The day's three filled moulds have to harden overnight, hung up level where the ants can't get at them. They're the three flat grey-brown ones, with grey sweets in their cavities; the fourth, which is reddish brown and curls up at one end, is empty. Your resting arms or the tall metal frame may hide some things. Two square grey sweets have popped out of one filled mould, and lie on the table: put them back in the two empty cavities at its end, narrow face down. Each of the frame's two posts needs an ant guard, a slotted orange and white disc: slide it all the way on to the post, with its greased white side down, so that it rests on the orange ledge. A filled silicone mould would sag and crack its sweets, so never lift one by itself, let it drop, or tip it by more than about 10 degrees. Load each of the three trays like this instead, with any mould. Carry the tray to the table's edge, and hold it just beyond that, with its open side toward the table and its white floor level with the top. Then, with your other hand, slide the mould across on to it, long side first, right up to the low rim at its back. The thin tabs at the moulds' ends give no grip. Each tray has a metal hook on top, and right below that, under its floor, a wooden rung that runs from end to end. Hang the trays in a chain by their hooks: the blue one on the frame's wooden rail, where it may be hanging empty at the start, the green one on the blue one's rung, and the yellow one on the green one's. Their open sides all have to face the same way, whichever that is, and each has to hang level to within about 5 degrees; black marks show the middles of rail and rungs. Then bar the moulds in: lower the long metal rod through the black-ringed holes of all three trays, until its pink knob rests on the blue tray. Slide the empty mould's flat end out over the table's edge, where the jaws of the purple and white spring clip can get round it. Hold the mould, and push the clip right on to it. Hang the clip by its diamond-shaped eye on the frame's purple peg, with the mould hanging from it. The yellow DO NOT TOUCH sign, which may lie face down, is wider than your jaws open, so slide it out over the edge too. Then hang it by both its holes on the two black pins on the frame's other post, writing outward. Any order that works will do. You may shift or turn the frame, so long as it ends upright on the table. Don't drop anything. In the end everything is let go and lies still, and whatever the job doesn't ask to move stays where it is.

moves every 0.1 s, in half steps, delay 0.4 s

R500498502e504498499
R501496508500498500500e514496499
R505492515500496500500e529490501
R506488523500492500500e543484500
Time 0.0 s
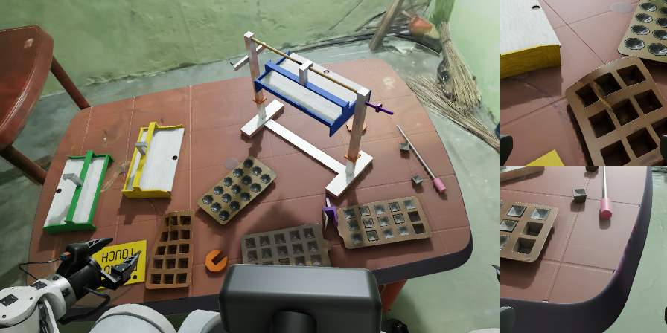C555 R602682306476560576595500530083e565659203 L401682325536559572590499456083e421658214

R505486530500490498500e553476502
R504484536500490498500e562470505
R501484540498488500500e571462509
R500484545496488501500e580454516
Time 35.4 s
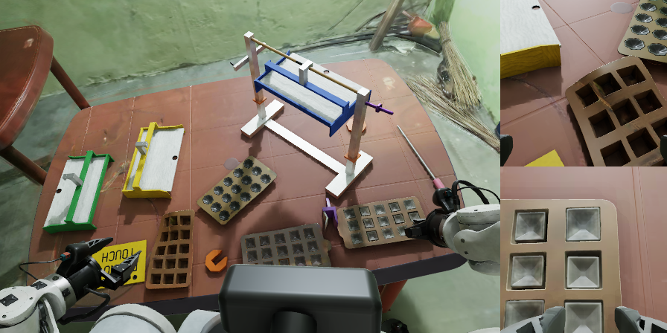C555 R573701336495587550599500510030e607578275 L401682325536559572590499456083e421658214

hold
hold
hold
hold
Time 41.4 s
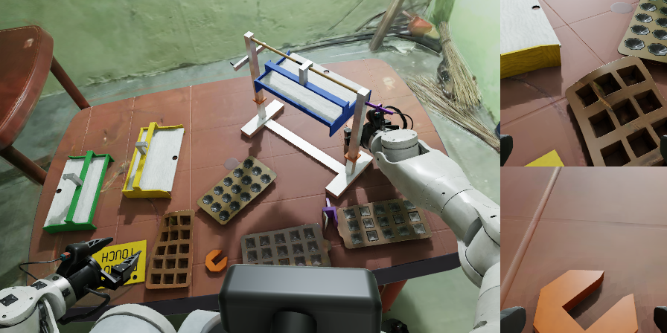C555 R551709421482555582598500521071e580643298 L401682325536559572590499456083e421658214

R497504507
R497502507
R497502507
R497502507
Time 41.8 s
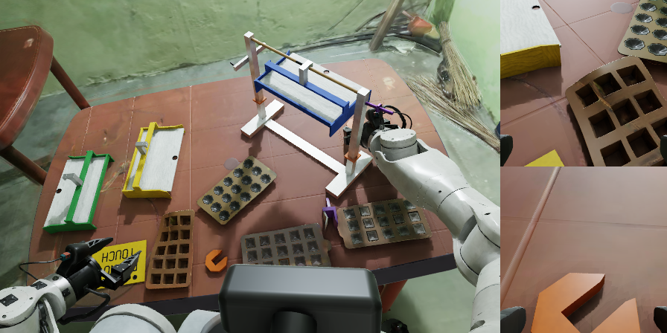C555 R551710422482555582598500521071e578643299 L401682325536559572590499456083e421658214

R497502505
hold
hold
hold
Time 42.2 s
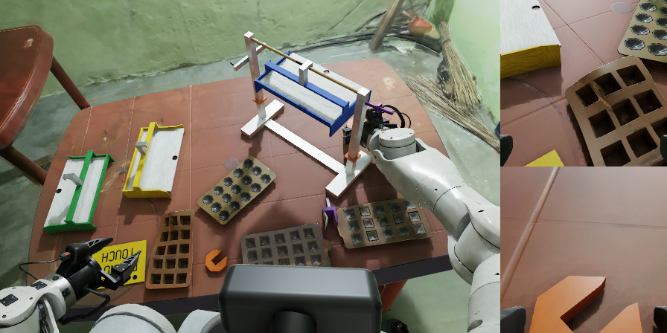C555 R550711423482555582598500521071e576643300 L401682325536559572590499456083e421658214

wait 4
R500500500500500500460
R500500500500500500460
R500500500500500500460
R500500500500500500460
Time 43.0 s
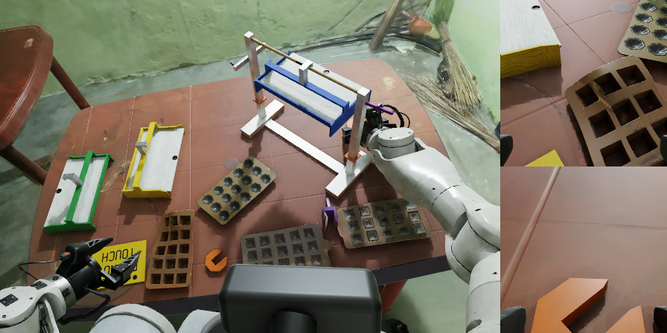C555 R550711424482554582598500521071e576643301 L401682325536559572590499456083e421658214

R500500500500500500460
R500500500500500500460
R500488500
R500476500
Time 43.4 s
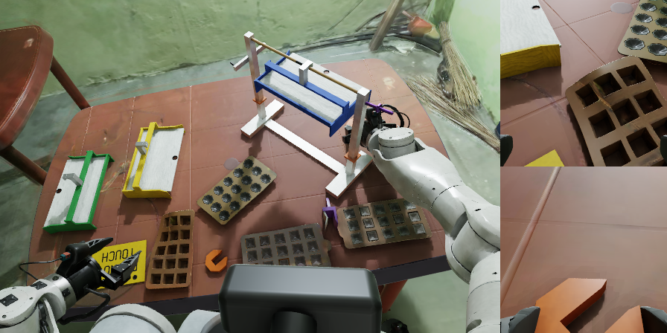C555 R550711424482554582598500521054e576643301 L401682325536559572590499456083e421658214

R500468502
R500466502
R500466500
R500468500
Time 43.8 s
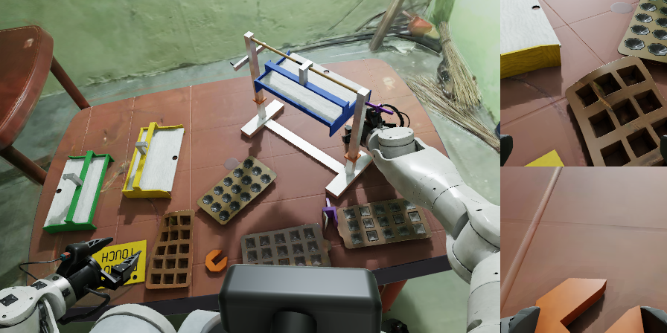C555 R550710423482555582598500521054e576643300 L401682325536559572590499456083e421658214

R500480502
R500492502
hold
hold
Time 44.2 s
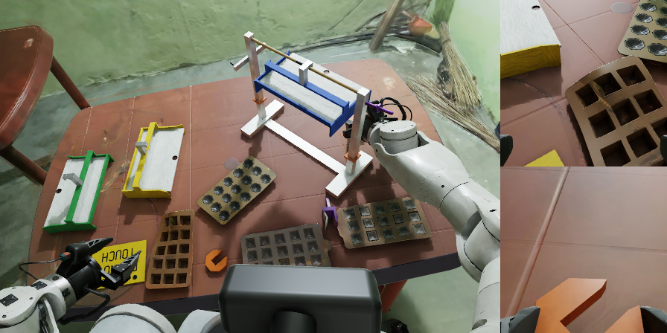C555 R550704423482555582598500521054e580641300 L401682325536559572590499456083e421658214

R506494499500502500490e506498497
R515484493504502497490e521494490
R528470485505502495490e541486480
R537462471507504493490e555478470
R539456456507504493490e566472462
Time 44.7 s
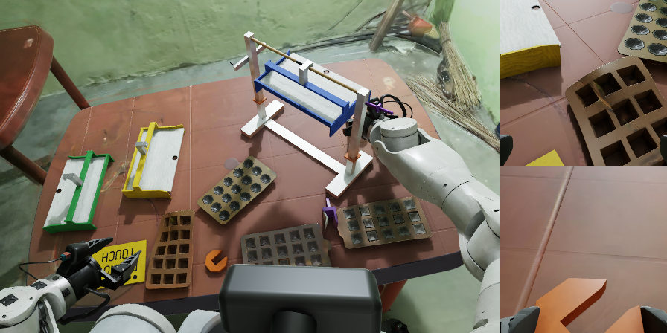C555 R550702424482554582598500521054e581641299 L401682325536559572590499456083e421658214

R536458441505502493490e572466450
R535464426503504493490e571462444
R533472413499504496490e568460439
R525480404497504496490e562458436
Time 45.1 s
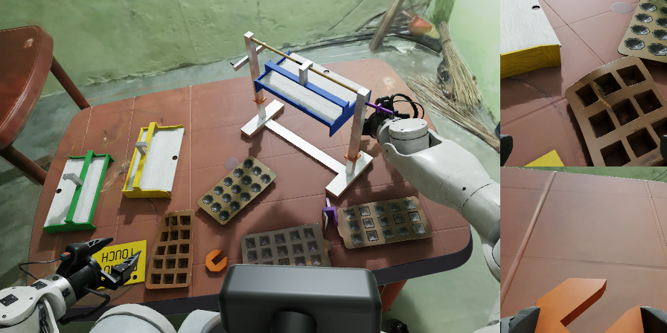C555 R557696419487552584598496517054e589637295 L401682325536559572590499456083e421658214

R521484405495506497490e552460438
R512490412494504499490e539466446
R507494430496502499490e529474456
R504498457e515484473
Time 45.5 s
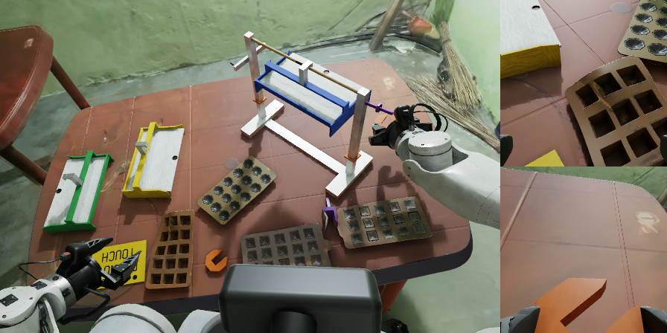C555 R566689404493552585599492513054e603630283 L401682325536559572590499456083e421658214

R499500482e506494489
R499498496
hold
hold
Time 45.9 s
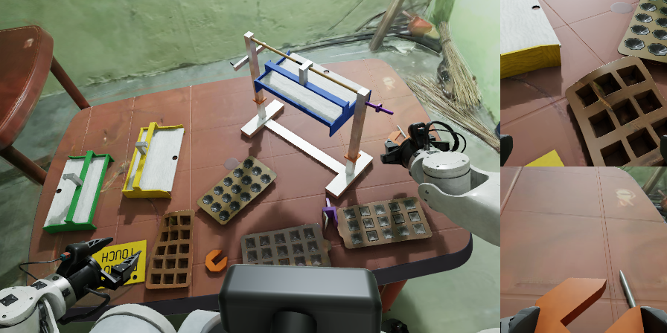C555 R569687389497554584599490510054e611624274 L401682325536559572590499456083e421658214

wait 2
R486500488e500502500
R448502463e498506500
R403502426500498498490e498510498
R375498395498494498490e496514499
R373486383498492500490e495516497
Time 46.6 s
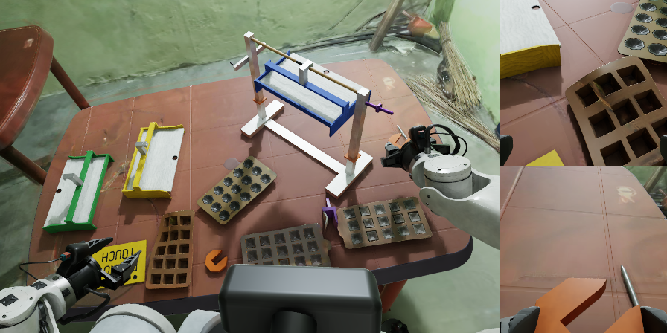C555 R569687387497554584599490510054e611623272 L401682325536559572590499456083e421658214

R399480392e497514496
R435484424e498510498
R472494467e498504500
R490500492
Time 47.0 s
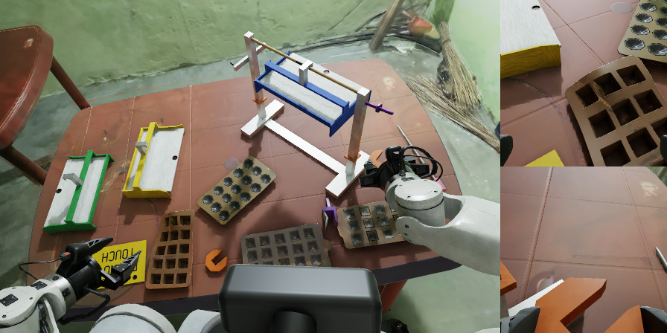C555 R552686372498554584599488510054e611625272 L401682325536559572590499456083e421658214

hold
hold
hold
hold
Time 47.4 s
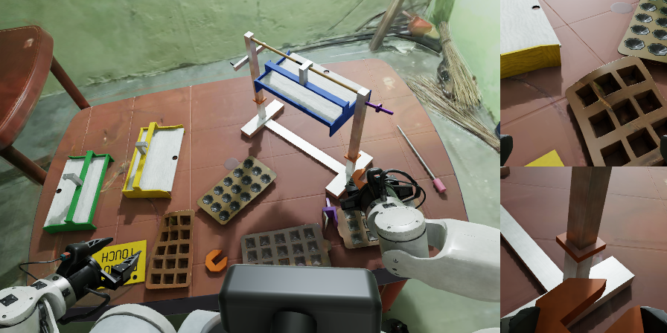C555 R541683360496555584599489512054e610627272 L401682325536559572590499456083e421658214

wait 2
R484502515501504506490e489506520
R447506544499508514490e464516568
R420508565497510517490e439514601
R431500557500508512490e444506585
R471498530e473500540
R497502509
R504502501
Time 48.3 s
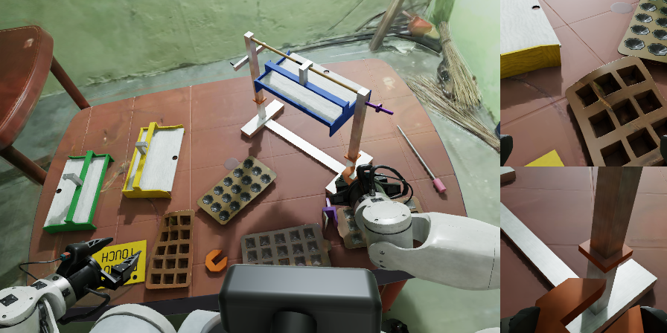C555 R533684365495555583600496508054e607628279 L401682325536559572590499456083e421658214

hold
hold
hold
hold
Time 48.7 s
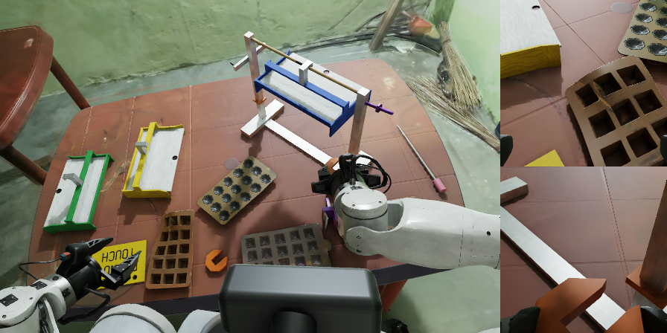C555 R527684370495555583600500506054e601629288 L401682325536559572590499456083e421658214

R512504508
R519506517
R526506520498502498490
R522504518
R515500514
R510500508
R508498509
R510498510
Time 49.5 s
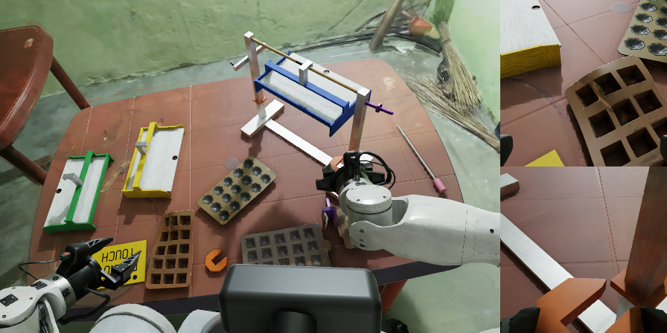C555 R530685372496556583600499505054e601628287 L401682325536559572590499456083e421658214

R510498510
R510498510
R510498510
R510498510
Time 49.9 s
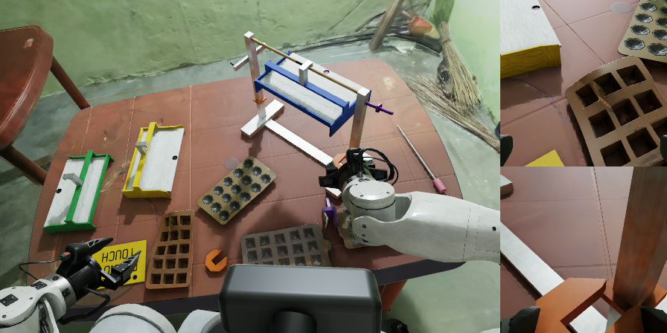C555 R532685374496556583600499505054e602628287 L401682325536559572590499456083e421658214

R510498510
R510498510
R510498510
R508498509
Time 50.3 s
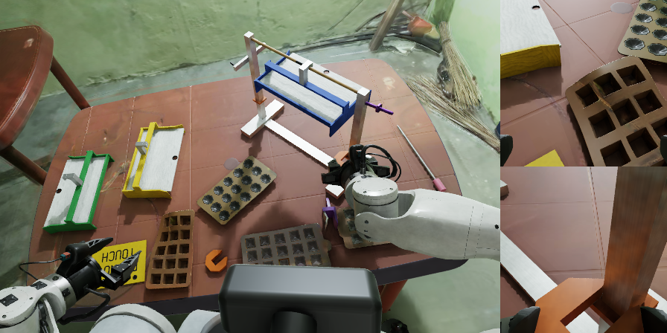C555 R534685376496556583600499505054e602627287 L401682325536559572590499456083e421658214

R508498509
R508498509
R508498509
R507498505
